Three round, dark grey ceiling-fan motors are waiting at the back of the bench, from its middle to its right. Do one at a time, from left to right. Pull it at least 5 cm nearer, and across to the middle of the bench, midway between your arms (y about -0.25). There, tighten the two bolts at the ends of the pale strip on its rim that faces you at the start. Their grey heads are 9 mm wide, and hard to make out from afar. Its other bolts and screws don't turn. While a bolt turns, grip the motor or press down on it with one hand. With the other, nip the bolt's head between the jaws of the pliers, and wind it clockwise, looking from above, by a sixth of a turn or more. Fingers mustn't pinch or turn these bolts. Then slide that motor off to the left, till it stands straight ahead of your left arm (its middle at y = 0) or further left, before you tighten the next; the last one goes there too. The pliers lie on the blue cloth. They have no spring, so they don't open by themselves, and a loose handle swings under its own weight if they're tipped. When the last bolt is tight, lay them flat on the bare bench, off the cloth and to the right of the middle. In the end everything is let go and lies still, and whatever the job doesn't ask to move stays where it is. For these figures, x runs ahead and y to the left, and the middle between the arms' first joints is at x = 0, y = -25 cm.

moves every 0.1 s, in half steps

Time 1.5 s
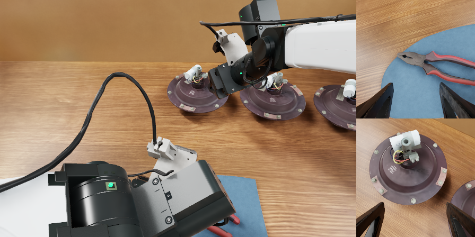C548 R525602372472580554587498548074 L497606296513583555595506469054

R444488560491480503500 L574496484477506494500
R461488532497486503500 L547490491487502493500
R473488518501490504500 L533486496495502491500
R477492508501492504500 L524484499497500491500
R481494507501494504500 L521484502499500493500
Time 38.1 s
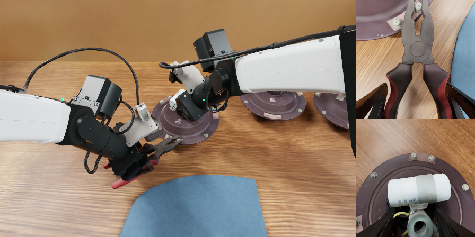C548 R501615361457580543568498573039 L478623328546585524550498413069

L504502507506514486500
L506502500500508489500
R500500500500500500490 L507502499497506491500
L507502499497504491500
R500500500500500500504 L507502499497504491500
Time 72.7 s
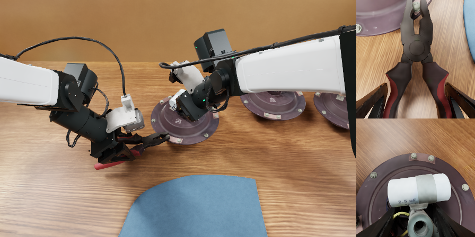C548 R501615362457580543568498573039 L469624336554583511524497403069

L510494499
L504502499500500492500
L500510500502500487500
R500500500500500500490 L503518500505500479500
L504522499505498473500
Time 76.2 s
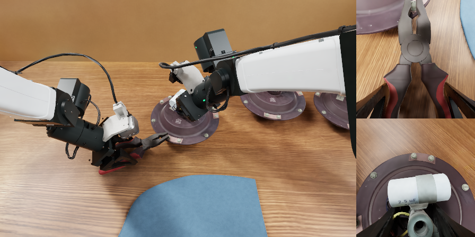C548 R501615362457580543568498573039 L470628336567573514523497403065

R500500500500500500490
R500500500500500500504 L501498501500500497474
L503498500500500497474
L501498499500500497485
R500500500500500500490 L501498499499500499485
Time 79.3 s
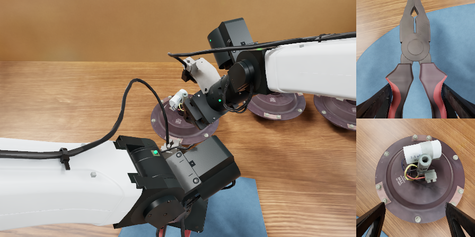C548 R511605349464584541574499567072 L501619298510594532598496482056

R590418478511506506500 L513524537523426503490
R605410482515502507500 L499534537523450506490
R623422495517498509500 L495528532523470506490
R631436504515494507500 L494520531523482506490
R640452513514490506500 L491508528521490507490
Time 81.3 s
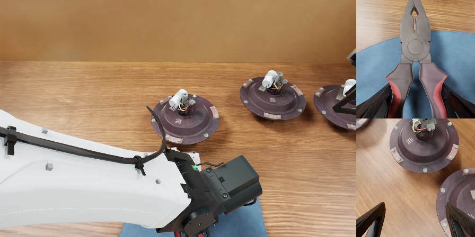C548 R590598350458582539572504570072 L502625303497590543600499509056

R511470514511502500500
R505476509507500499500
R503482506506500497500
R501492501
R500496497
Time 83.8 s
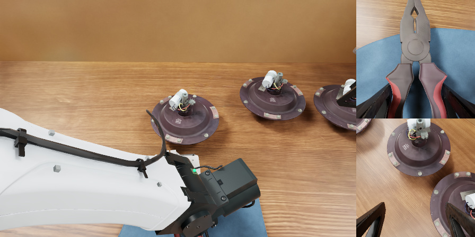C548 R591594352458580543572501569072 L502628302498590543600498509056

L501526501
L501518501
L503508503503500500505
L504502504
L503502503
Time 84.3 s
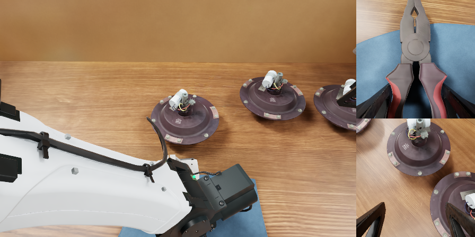C548 R591594352458580543572501569072 L501630302497590543600499509056

L503502503
L503502503
L503502503503500500518
L501502501501500501518
L500502500501500501510
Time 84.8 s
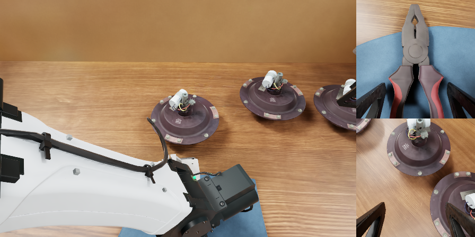C548 R591594352458580543572501569072 L502630303498589545600498509073

hold
L500504497
L500504497
L501496499497500500514
L501486499497500500514
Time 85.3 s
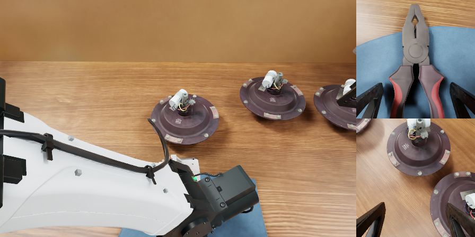C548 R591594352458580543572501569072 L501630303497589545600499509083

L504466501499500499508
L513446504
L520430509502500493500
L524420510503500489500
L525426517504498487500
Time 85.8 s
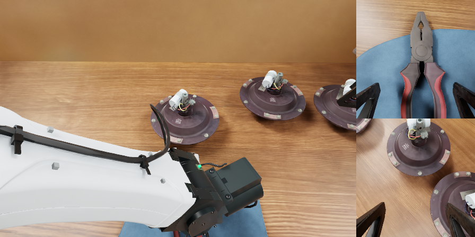C548 R591594352458580543572501569072 L500624302492590543599504509087

L522436520504498487500
L521426533506494489500
L518410541506490492500
L521390568510482490500
L522382587513476490500
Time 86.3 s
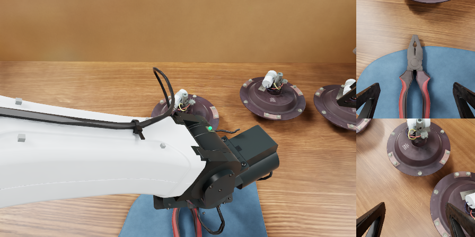C548 R591594352458580543572501569072 L503611308491590543599503514087

L523396611517466495496
L520422625517460500500
L516456640517450506491
L513468652520444506493
L514476645521444505493
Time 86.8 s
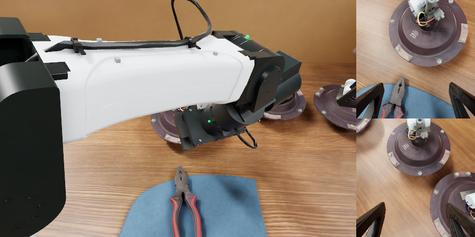C548 R591594352458580543572501569072 L509599334474585546591506541077

L510478632523448503500
L507480599521460499500
L503482575518470496500
L495482544513482496500
L495486527510488496500
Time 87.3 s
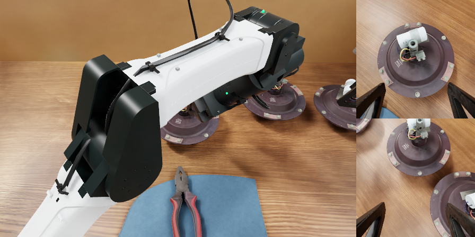C548 R591594352458580543572501569072 L512598349463580546580503559074

L491490514506492497500
L491492511503494500500
L490496510
L491498511
L491498508
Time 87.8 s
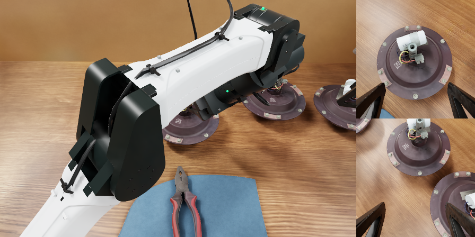C548 R591594352458580543572501569072 L512597350462580547579501561074

L493496507
L494498503
hold
hold
hold
L494512503
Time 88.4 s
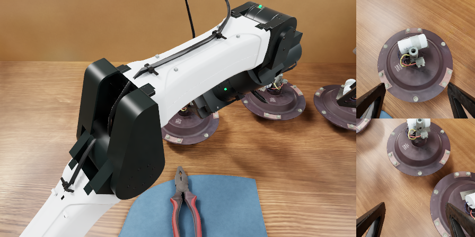C548 R591594352458580543572501569072 L511597351462580547579502562074

L490522507
L480540514499496501500
L471542522499494499500
L470534526500492497500
L468528525500490497500
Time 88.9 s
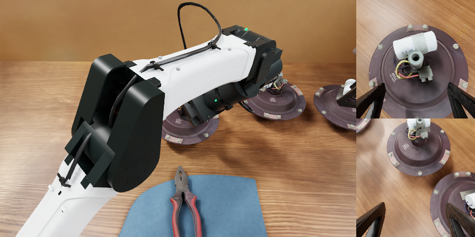C548 R591594352458580543572501569072 L506608355458580544575503566074

L476520524500492497500
L480526519499492499500
L484530515499494499495
L488532514499494499495
L491526508497494500500
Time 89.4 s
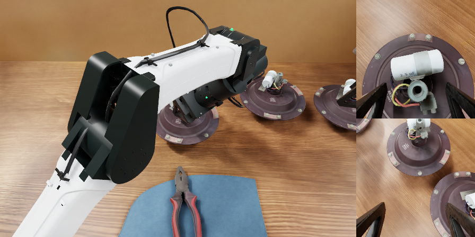C548 R591594352458580543572501569072 L502611360457580542572502570070

L493524504
L499516504
L503504503
hold
L504500501
L504500501
L504500501
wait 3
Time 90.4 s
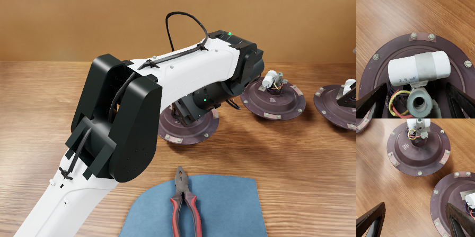C548 R591594352458580543572501569072 L501613360456580541571503571070

hold
hold
hold
L500502500500500500460
L500502500500500500460
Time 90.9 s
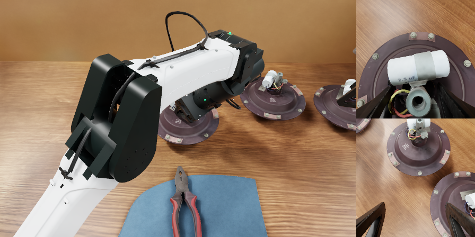C548 R591594352458580543572501569072 L502613360456580541571502571044

L500502500500500500460
L499502499500500500462
L499502499500500500462
L499502499499500501462
L493468510510498502490
L487436521520498500490
L477404531530496502490
L464372538538494502490
L451374539537494504490
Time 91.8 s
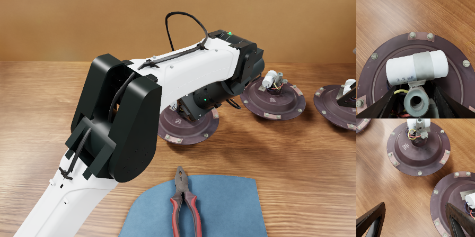C548 R591594352458580543572501569072 L502613361457580541571501571039

L438376540537494504490
L420376541535494505490
L400378543535492508490
L380380546534490512490
L368382544534490515490
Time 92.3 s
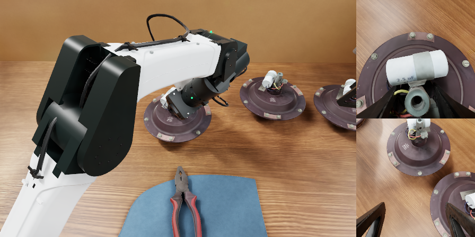C548 R591594352458580543572501569072 L495613363461581543570496571039

L361382540531490518490
L362382536529492519490
L366382531529492519490
L374380530531494518490
L376380527529494516490
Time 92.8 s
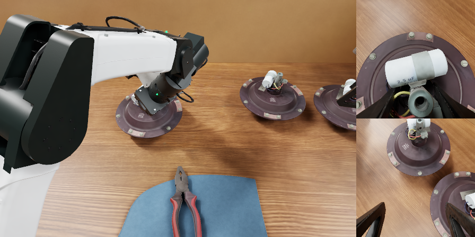C548 R591594352458580543572501569072 L476613366459580543568496573039

L375380526528494518490
L374378527529494519490
L372378526529494519490
L371378524529494519490
L371376524528492520490
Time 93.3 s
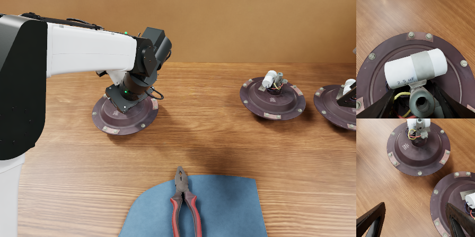C548 R591594352458580543572501569072 L459614368459581543568496573039

L371376524529492522490
L372374523529492522490
R496502507 L372372523529492522490
R488504514 L372372520529492522490
R473508532 L374370522531492523490
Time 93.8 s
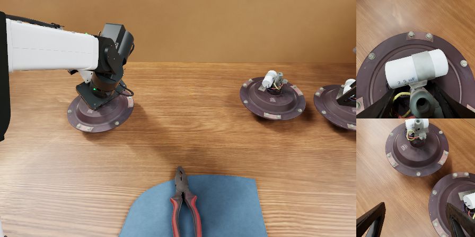C548 R591594353459580544572499569072 L441614370459580543568496573039

R455514546 L372368520529492525490
R438522562 L372366520528492523490
R434530572494502503500 L372364520529492525490
R442538572491504503500 L372362520531492523490
R451538570490506504500 L372360520531492526490
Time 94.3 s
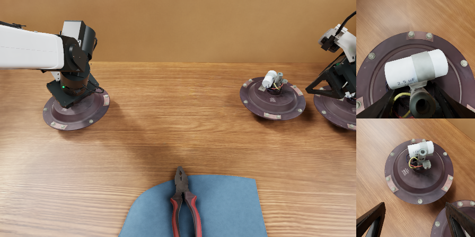C548 R578596365458579544570498571072 L424614372459581542568496573039

R469530555491506503500 L375358520531492526490
R479524545494506500500 L377354522531492526490
R492518530497506500500 L376352525532492527490
R498516521 L378350529533494529490
R500518514 L378346534533494529490
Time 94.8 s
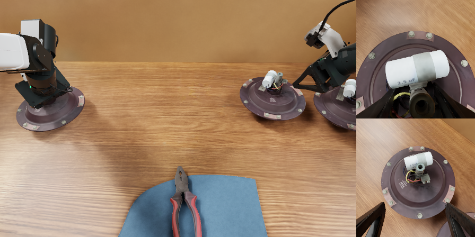C548 R574597370458579544572500569072 L406614371459582541568497574039

R501518513 L379344539535494530490
R500518511 L380340543535494530490
R500516511 L376336547536496532490
R500508508 L372332551536494532490
R500502506 L369330551538494533490
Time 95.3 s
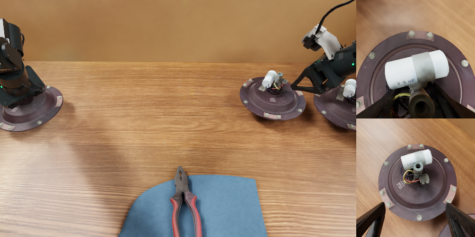C548 R574600371458580543573501569072 L390614371459582541568498573039

R500498503 L376328550538494533490
L386324549538496533490
L400324549538496533490
L411322549538496533490
L426320547538496533490
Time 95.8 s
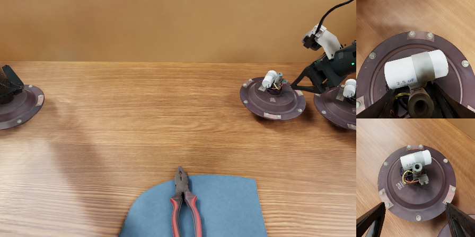C548 R574600371459580543573500569072 L377614372458581541568498573039

L434320547536496532490
L451352542529498527490
L463386536524500522490
L471416531518500519490
L480446525511502514490
L488474517503504509490
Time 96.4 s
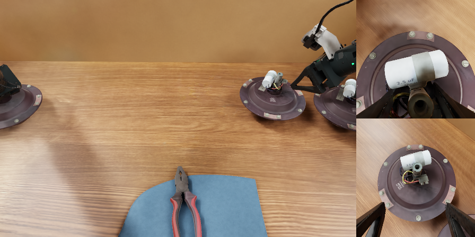C548 R574600371459580543573500569072 L376614372459582540569499573039

L497504508497506503490
L496502510499506504490
L496500510499506504490
L496500510499506504490
L496500510499506504490
L496500510499506504490
L496500510499506504490
L496500510499506504490
L496500510499506504490
R496508507500496500500 L497500506500504503514
R491516514497492500500 L500500503500502500508
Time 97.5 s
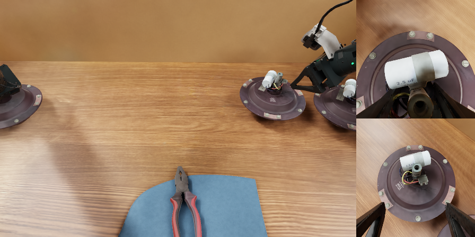C548 R574600372459580543572500569072 L376614372459582540569499573044

R483536525497486500500 L500500503500502500522
R475552529497482500500 L499496504500502500514
R470556526499480501500 L503488500500504500518
R468552525499480501500 L509480497500506500511
R470536523501482501500 L519462488501510501505
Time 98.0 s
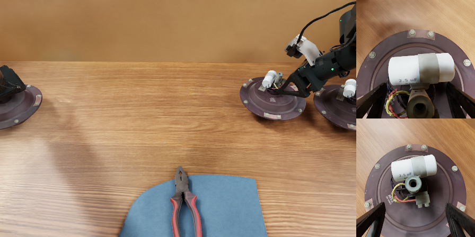C548 R570610378456582537566501576072 L376615372459582539569500573071

R473526521503484503500 L529442478501514501500
R474520514503488503500 L542416465503520500500
R477518511501488504500 L550392463506524503500
R480514508501490504500 L550400474508522503500
R484510507501492504500 L548422481508516503500
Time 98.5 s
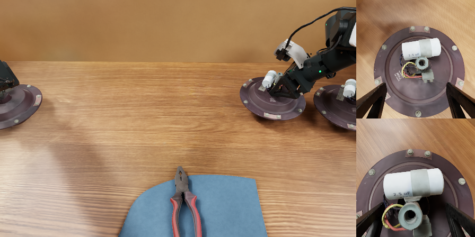C548 R566614381454581535561500579072 L380603365462583542574500568071

R487506501500494506500 L566450473504512501500
R492502500501496504500 L588462462501512501500
R492502497500496506500 L617460448504516501500
R492502497 L628454437508518503500
R492502497 L637466426511522503492
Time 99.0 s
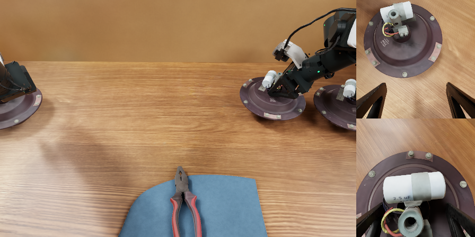C548 R565615382453581535560500580072 L400600355468584544581500559070

R494502497 L640482423513524504492
R497502497 L642498416510526504491
L640508415510528504495
L637510415510528504492
L637510415510528504494
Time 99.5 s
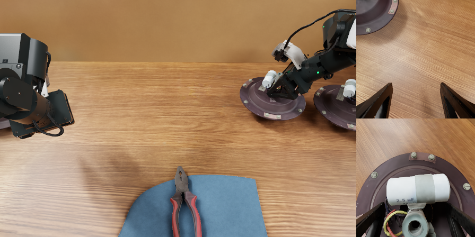C548 R564615382451580534559502581072 L431603338478582553592500538056

L636512416511528503492
L633514416511526503494
L629516415511522503492
L626518415511520500494
L619520416511518500492
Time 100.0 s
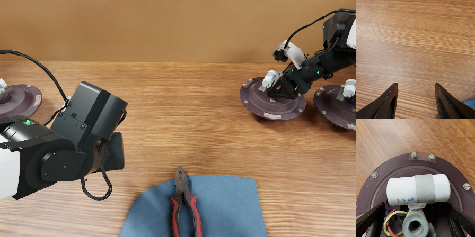C548 R564615382451580534559502581072 L462607321492580560599501512043

L615522417511516500495
L605528424510510502495
L595538428507504502500
L580542439508498500500
L579534449510492496500
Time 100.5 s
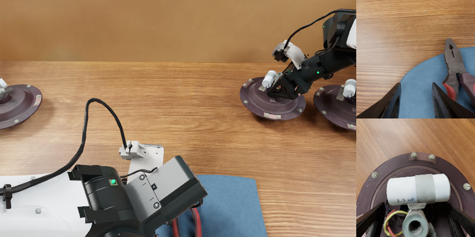C548 R564615382451580534559502581072 L485617304497579561600506497037

L574522465511490492500
L571514473513490488500
L551506481512490489500
L540500489510492490500
L526490498510494490500
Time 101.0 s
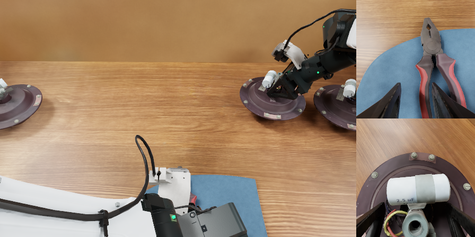C548 R564615382451580534559502581072 L495624298496578562600505500037

L517486500509496492500
L513484502507498493500
L511484503507498493500
L511484503507500496500
L511484503507500496500
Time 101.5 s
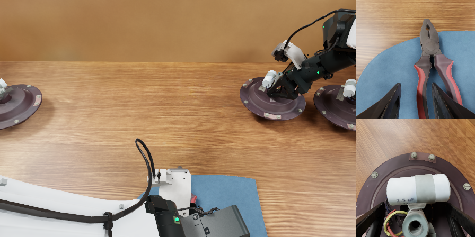C548 R564615382451580534559502581072 L496623298496577563600503502037

L510486502506500497500
L506490500
L503494500
hold
hold
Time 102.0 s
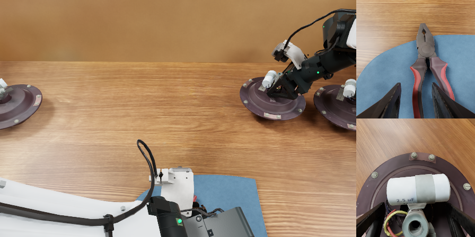C548 R564615382451580534559502581072 L497622298497576565600502503037

hold
R500500500500500497460
R500500500500500497460
R500500500499500499460
R501500501501500499462
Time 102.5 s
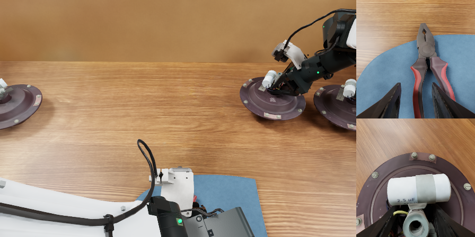C548 R564615381451580534559502581039 L497622298497576565600502503037

R501500501501500499463
R500500500501500499463
R491462508511498503490
R481426518520494506490
R467390523530492510490
R451352527539488515490
R440356521539490515490
R429358516538490513490
R409358507536490515490
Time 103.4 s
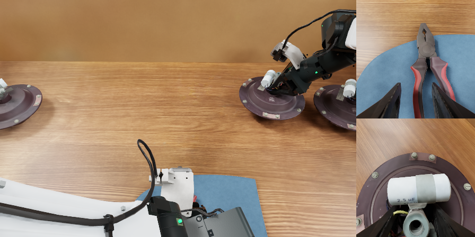C548 R564615382453580536560500580039 L497622298497576565600502502037

R394360499535488516490
R374362491534488520490
R357364482531486523490
R346366473526486527490
R342366466523484530490
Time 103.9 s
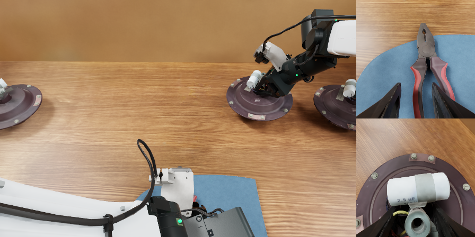C548 R552614380458581541562493578039 L497622298497576565600502502037

R345366463525486532490
R352366465525488532490
R361364468523490530490
R365362469525490529490
R368360469526492527490
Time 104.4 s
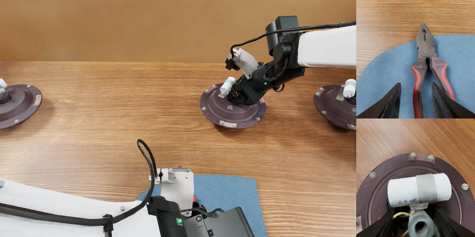C548 R533615374456580541563496577039 L497622298497576565600502503037

R368358469526492527490
R366358468525492529490
R365356469526490530490
R365354469528492532490
R366352468526492533490
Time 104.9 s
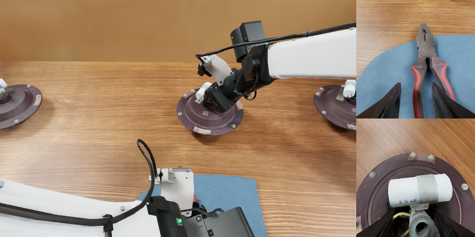C548 R516615368458580542566495575039 L497622298497576565600502503037

R375352471526492533490
R382350472526492533490
R396348481526492533490
R408348486526494533490
R422346494529494533490
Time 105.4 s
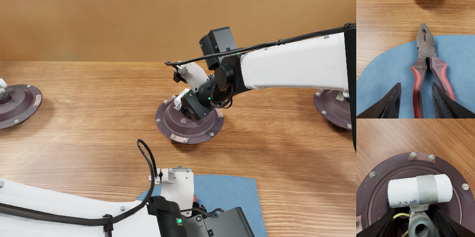C548 R504615362458581541567497574039 L497622298497576565600502503037

R432346499529492533490
R448374498524494527490
R461402494517494523490
R470428490512494519490
R479452484505496514490
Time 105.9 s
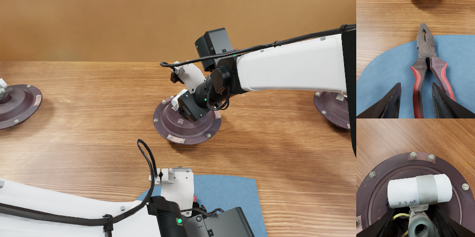C548 R503615362459581542568497573039 L497622298497576565600502502037

R486478477500498508490
R495502472493500504490
R495500472494500506490
R495498472494498506490
R495498472494498506490
R493498473494498506490
R493498473494498506490
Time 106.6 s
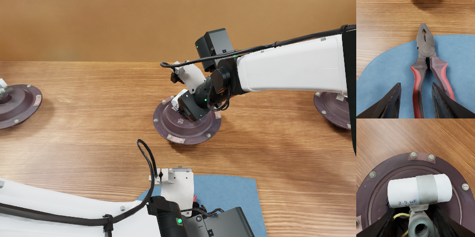C548 R503615362459580543569497573039 L497622298497576565600502502037

R493498473494498506490
R493498473493498504490
R493496476493498504490
R492496477493498504490
R496498487497498503504 L497512500501504499500
R500500497500498500500 L496524499501506499500
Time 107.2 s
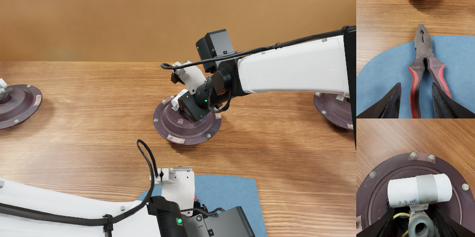C548 R503615361458580543569496573039 L498622299499575566600499502037

R501500496 L487536496
R502500493497498500490 L475548491497504508500
R502500493 L478552491498502510500
R502500493497498500504 L477556494497502511500
R500500494 L476548495497502514500
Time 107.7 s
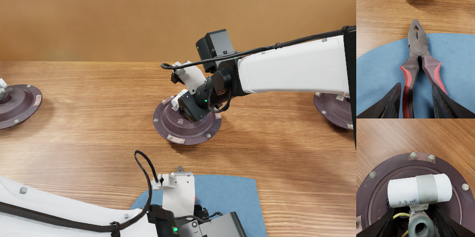C548 R503615361458580543569496573039 L500626299503575567600495501037

R500500494497498500490 L477536497497502514500
R500500494 L479528498497502514500
R500500494497498500504 L480528497497502511500
R500498494 L480526497497502511500
R501498496500498500490 L480524497497500511500
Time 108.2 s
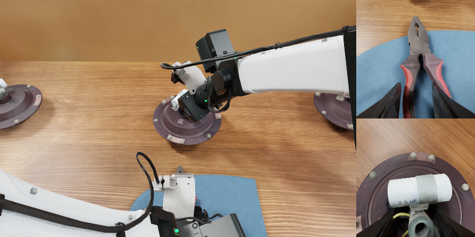C548 R503615361458580543569496573039 L499627299503575566600496500037

R500498494 L480526497497500511500
R500500494497498500504 L480524497497500511500
R502500493 L483520497497500508500
R500500494497498500490 L486512497
R500498494 L490510498
